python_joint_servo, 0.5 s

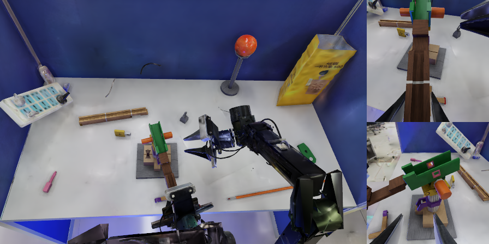R joints 11 101 71 -34 -68 -65, 349 -83 171, 0 94 -34, 100 0 0, 37. L joints -84 122 96 -81 -64 -110, 206 -39 140, 85 25 -46, 28 -96 1, 26. Camera -2 9 853, 54 -10 -84, -6 -99 8
right.servo_j([0.185, 1.765, 1.237, -0.597, -1.181, -1.133])
right.gripper.move(0.037)
left.servo_j([-1.462, 2.126, 1.674, -1.410, -1.117, -1.925])
left.gripper.move(0.026)

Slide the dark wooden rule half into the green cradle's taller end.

left.servo_j([-1.461, 2.089, 1.680, -1.403, -1.076, -1.872])
left.gripper.move(0.015)
